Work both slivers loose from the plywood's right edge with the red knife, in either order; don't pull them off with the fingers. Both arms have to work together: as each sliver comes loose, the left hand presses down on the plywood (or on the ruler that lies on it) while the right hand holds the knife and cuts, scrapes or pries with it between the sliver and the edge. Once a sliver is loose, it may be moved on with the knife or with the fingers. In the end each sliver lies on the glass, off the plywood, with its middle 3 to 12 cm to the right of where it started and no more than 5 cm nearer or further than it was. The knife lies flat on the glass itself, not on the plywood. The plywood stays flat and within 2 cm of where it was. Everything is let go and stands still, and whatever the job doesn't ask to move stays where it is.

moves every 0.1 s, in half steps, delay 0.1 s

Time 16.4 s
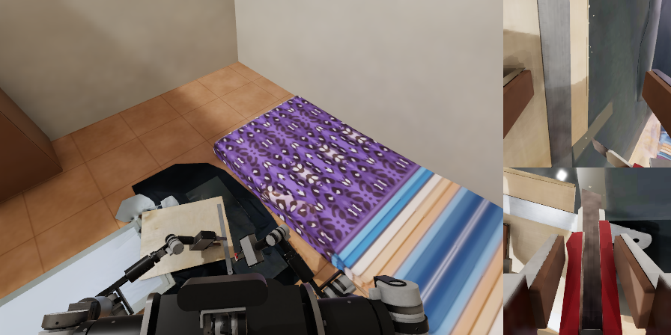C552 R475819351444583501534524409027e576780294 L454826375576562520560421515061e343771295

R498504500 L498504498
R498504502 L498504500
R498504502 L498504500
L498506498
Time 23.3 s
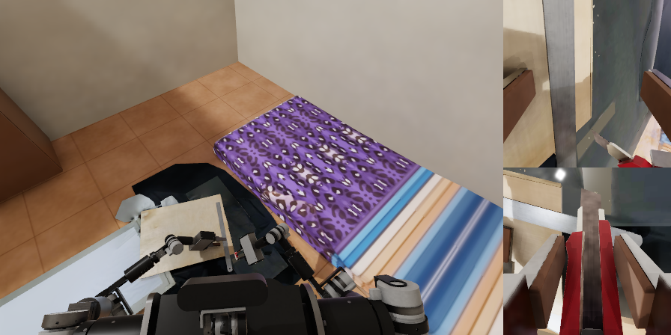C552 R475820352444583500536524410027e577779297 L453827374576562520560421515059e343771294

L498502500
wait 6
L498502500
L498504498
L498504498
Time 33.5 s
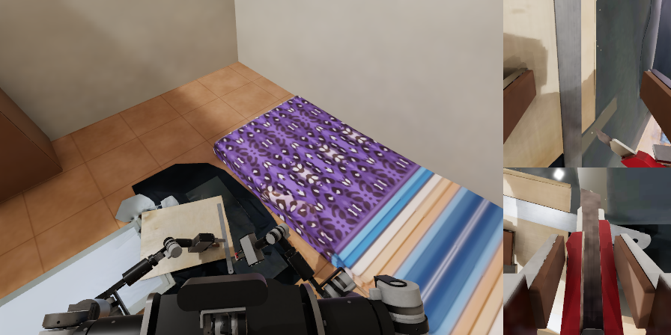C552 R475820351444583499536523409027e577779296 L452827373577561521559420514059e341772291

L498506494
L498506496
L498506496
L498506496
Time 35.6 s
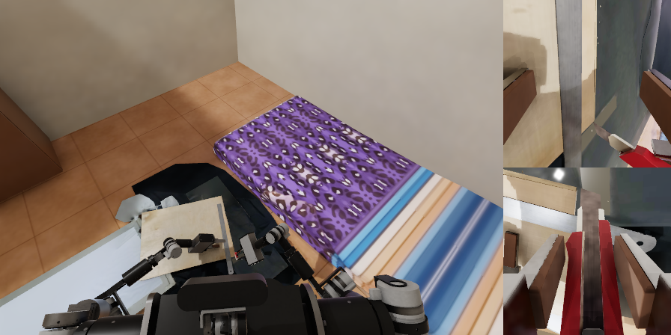C552 R475820352444583499536523409027e576779297 L452827372577560521559420514058e341772291

L498504496
L498504496
L498506498
L498506498
L498506496
L498506496
L498504496
L498504498
L498506498
L498506496
L500506496
L500506498
L498506498
R498500502 L498506496
R498500504 L498506496
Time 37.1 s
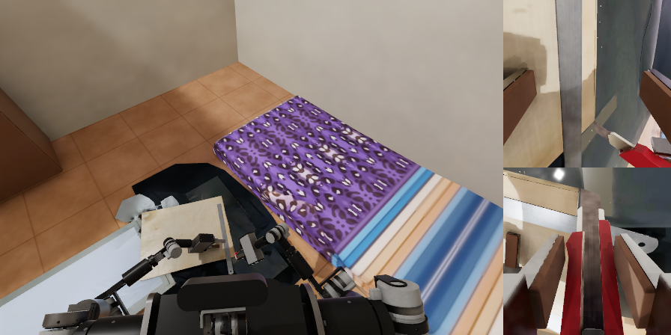C552 R475820353444583499536523409027e576779297 L452827372577561521559420515058e341772291

R500500504 L498506498
R498500502 L498504498
R496500502 L498504496
R496500502 L498506496
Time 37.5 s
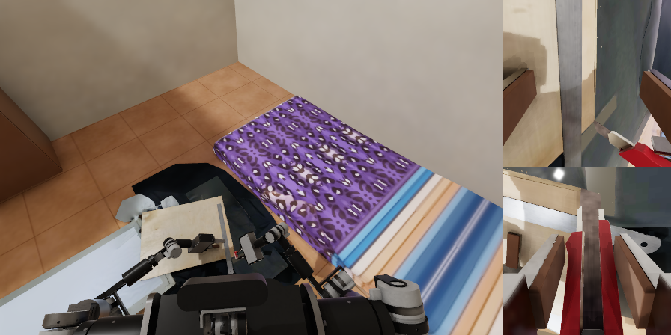C552 R475820353444583499536523409027e576779298 L452827372577560521559420515058e341772291

R498500502502502500490 L498506498
R498500504504502500490 L498506498
R498502506504500502490 L500506496
R499502508504500502490 L500504496
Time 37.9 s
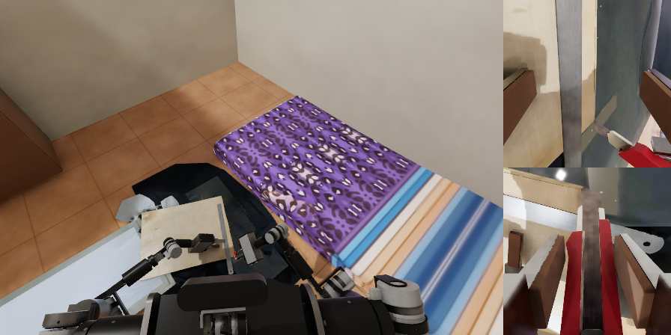C552 R474820353444583501535524409027e576779297 L452827372577560521559420514058e341772291

R501502508506500500490 L498506496
R500502504 L500514494
L500506496
L500508496
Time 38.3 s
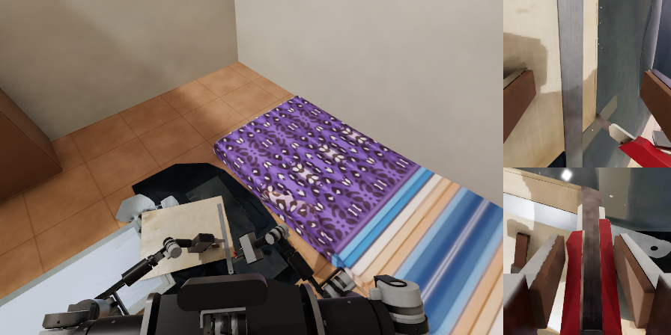C552 R474821355443582503535527410027e576779297 L451827372577561521559421514059e341772291

L500504494
L498500496
L501512492
L500504496
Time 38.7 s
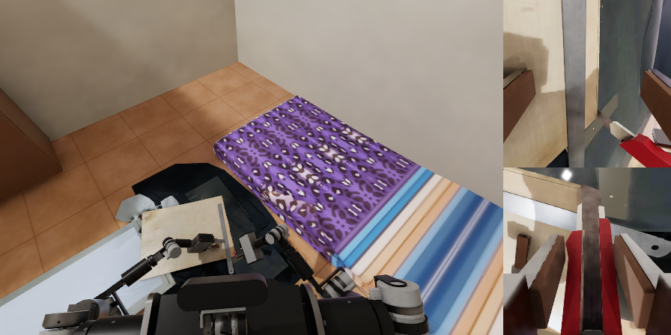C552 R474821355443582503535527410027e577779297 L451827372576561521559421514059e340772291

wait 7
R502498498500498504490
R506498496498498506490
R506500496 L500502496
R504498498498500504490 L500502496
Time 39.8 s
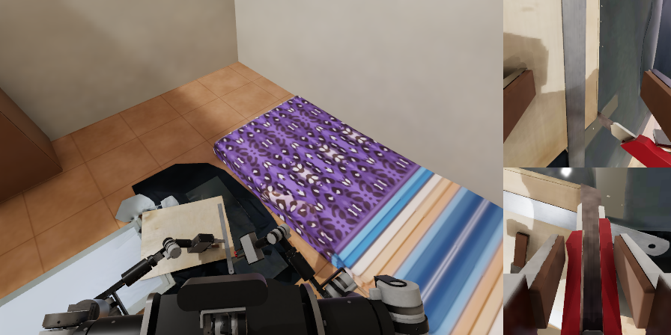C552 R475821354442581502535527410027e578780296 L451827372577561521559421514059e340772291

R504498498496498504490 L500504498
R504500496 L500504498
hold
R500498498498500502490
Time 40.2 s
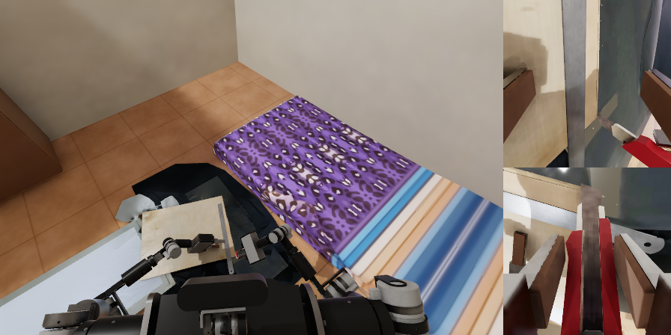C552 R476820354440580500535526410027e579780296 L451827372577561521559421514059e340772291

R500498496 L498504498
R500498496498500500490 L498504498
R500498496 L498504498
R500498496496500500490 L498504498
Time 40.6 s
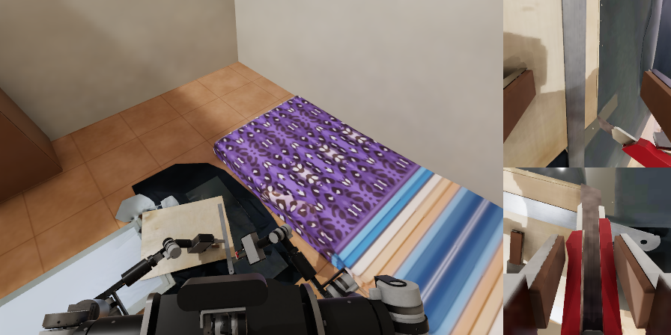C552 R476820353440580499535525410027e579780296 L451827372577561521559421514059e340772291

R500498494 L498504498
L498504498
R498500498 L498504498
R496500496 L498506498
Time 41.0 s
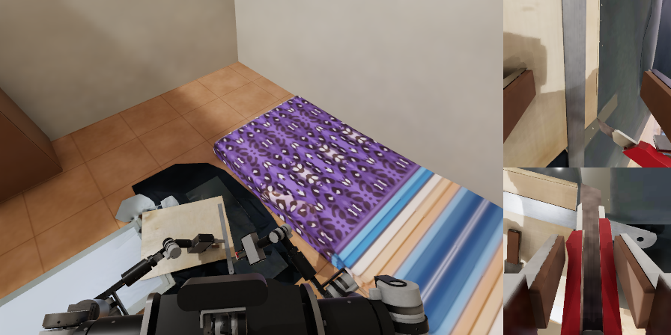C552 R476820352440580497535523409027e579780296 L451827372577561521559420514059e340772291

R496500496 L498506496
L498504496
L498504498
L498504498
L498504498
L498504498
L498504498
L498504498
L498504498
L498504498
L498506498
L498506498
L498504498
L498504498
R500500502 L500504498
R500502504 L498504498
R498502504 L498504496
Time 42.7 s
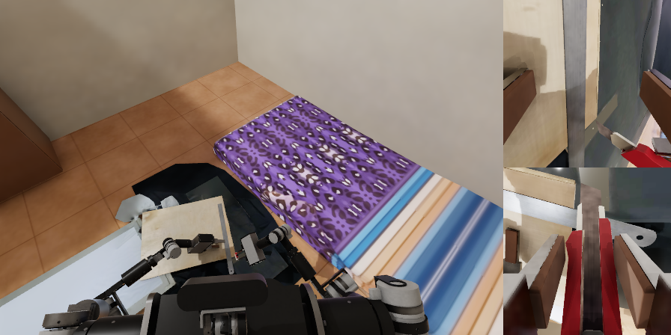C552 R476820352440580497535523409027e578780296 L451827372577561521559420515058e340772291

R498502504 L498504496
L498504498
L498504498
L498504498
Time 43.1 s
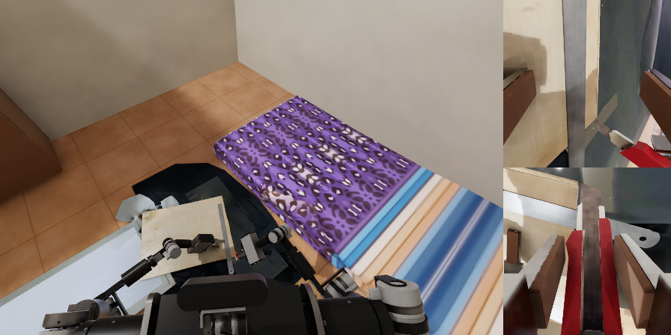C552 R475820353440580497535523409027e578780296 L451827372577561521559420514058e340772291

L498504498
L498504498
L500504498
L500504498
L498504498
L498504498
L498504498
L498504498
L498504498
L498504498
L498504498
R502500500 L498504498
L498504498
L498504498
L498504498
L498504498
L498504498
L498504498
L498504498
L498504498
L498504498
L498504498
L498504498
L498504498
L498504498
R500500502 L498504498
R498500504 L498504498
R498500504 L498504498
R498500504 L498504498
R496500502 L498504498
R496500504 L498504498
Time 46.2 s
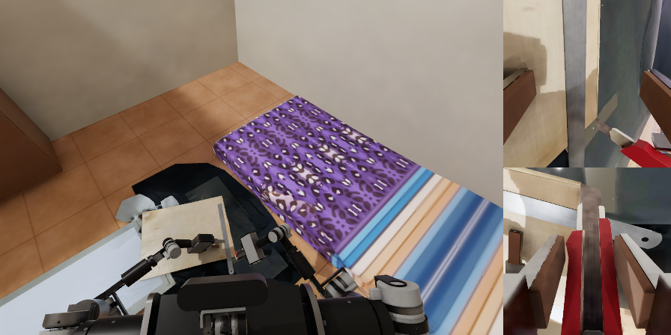C552 R475820353440580497535523409027e578780297 L451827372577561521559420515058e340772291

R498500506504502500490 L498504498
R500500506 L498504498
R500502506506500500490 L500504496
R499502508506500502490 L500504496
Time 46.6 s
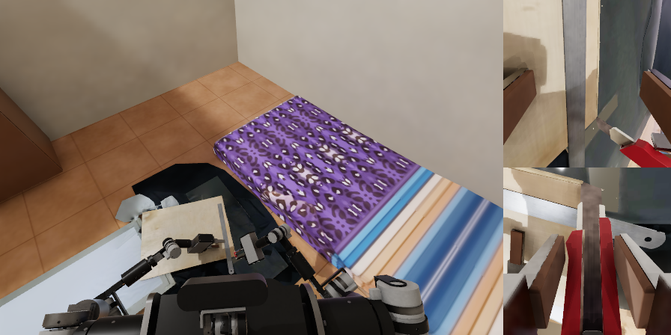C552 R474820354440580499534525409027e578780296 L451827372577561521559420514058e340772291

R500502504504500502490 L498504496
R502500502 L498506496
L500506496
L500504498
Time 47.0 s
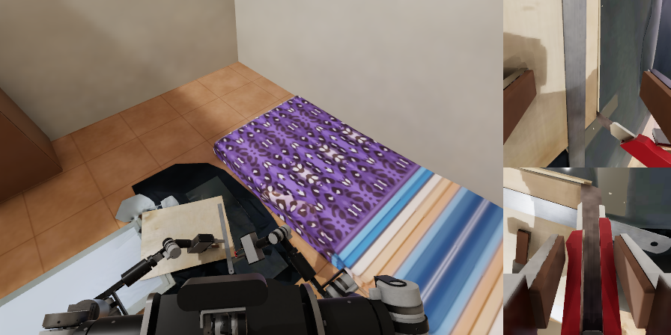C552 R474821355439579501534528410027e579780295 L451827372577561521559420514058e340772291

L498504498
L498504496
L500504496
L500504496
L498504498
L498504498
L498504496
L498504496
L500506498
L500506498
L498504496
L498504496
L500506498
R502502506508498504490 L500504498
R503506510516498507490 L498506498
R505508508516500507490 L498504498
R504504506512500507490 L498504498
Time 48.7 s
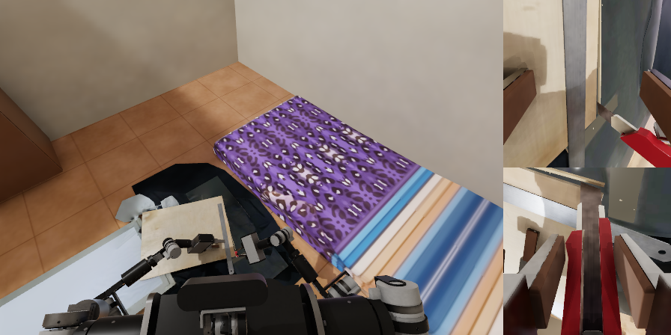C552 R475821356436577507534536413027e581781293 L451827372577561521559420515058e340772291

R502502504 L498504498
R500502504 L500504498
R500502506 L500504496
R500500506 L498504496
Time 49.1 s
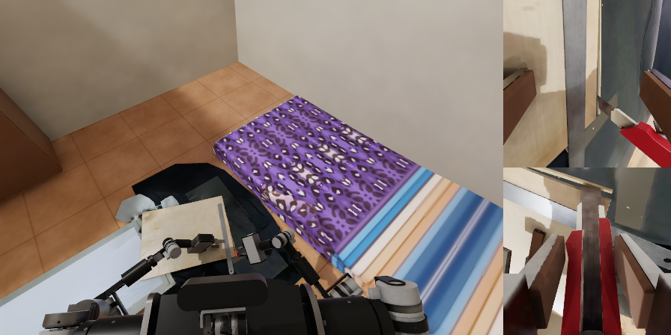C552 R475822358434575510533540414027e583782291 L451827372577561521559420515058e340772291

R500500506 L498504498
R499500508 L498504498
R500500504 L498504498
R500500504 L498504498
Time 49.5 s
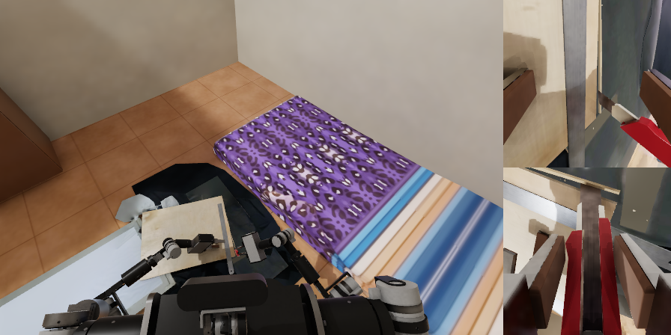C552 R475822359434575510533540414027e582781293 L451827372577561521559420514058e340772291

R500500504 L498504498
R500500504 L498504498
R500500504 L498504498
R500500504 L498504498
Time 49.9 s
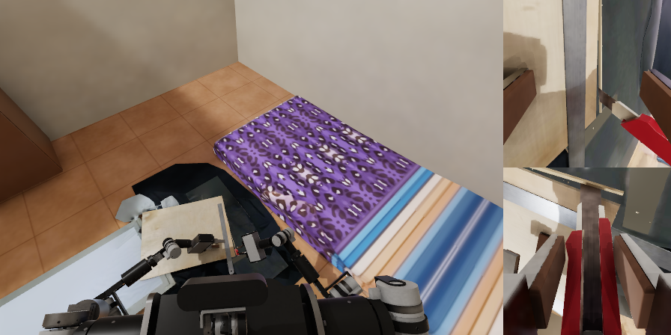C552 R475822360434575510533540414027e582781293 L451827372577561521559420514058e340772291

R500500504 L500504498
R500500506 L500504498
R500500506 L498504498
R500500504 L498504496
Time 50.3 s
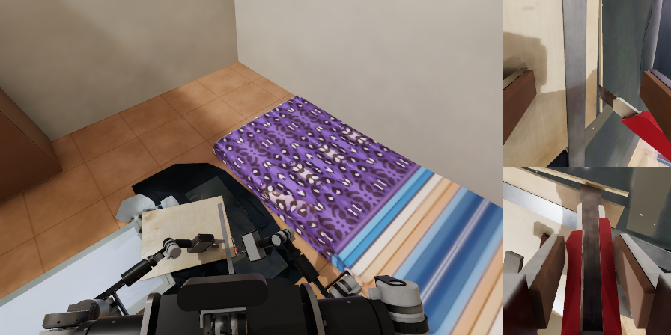C552 R475822361434575510533540414027e582781294 L451827372577561521559420515058e340772291

R500500504 L498504496
R500500504 L498504498
R500500504 L498504498
L498506498
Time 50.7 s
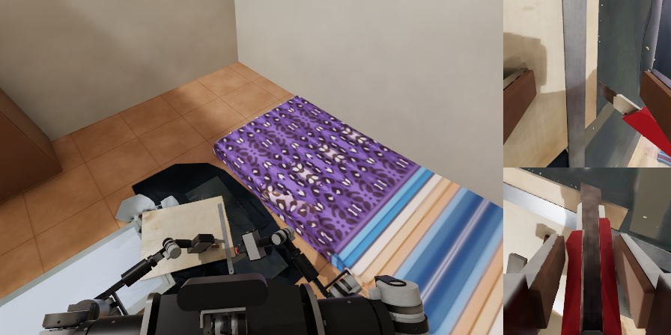C552 R475822362434575510533540414027e582781295 L451827372577561521559420514058e340772291

L498504498
L498504498
L500504498
L500504498
L498504498
L498504498
L498504498
L498504498
L498504498
L498504498
L498504498
L498504498
R495498512 L498504498
R493498524 L498504498
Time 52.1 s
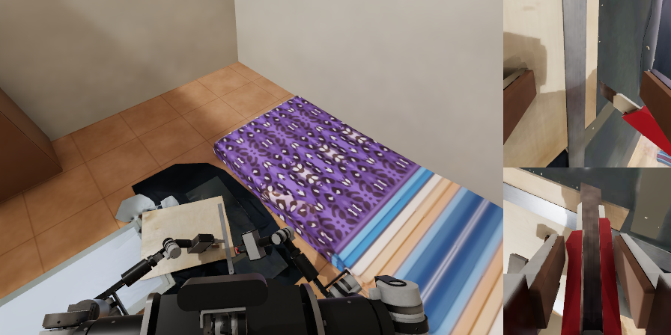C552 R475822362434575510533540414027e581780295 L451827372577561521559420515058e340772291

R490496527498500498490 L498504498
R490496527 L498504498
R490496527 L498504498
R492496526 L498504498
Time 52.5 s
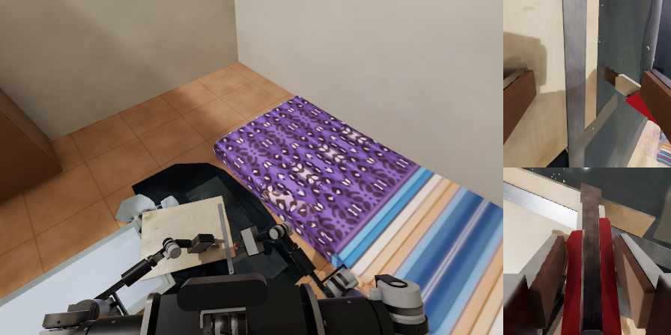C552 R473821368435576509533538414027e579779300 L451827372577561521559420515058e340772291

R495496516 L498504498
R495498516498500500490 L498504498
R495500524 L498504498
R492498528 L498504498
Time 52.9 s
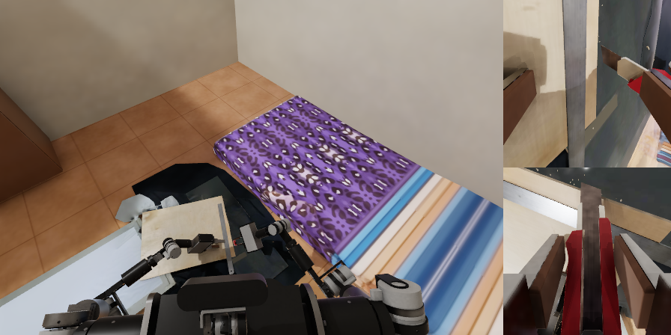C552 R472821372435576508533538414027e577777304 L451827372577561521559420515058e340772291

R492498526498500500490 L498504496
R495498524 L498504498
R495498516 L498506498
R495498514498500500490 L500504498
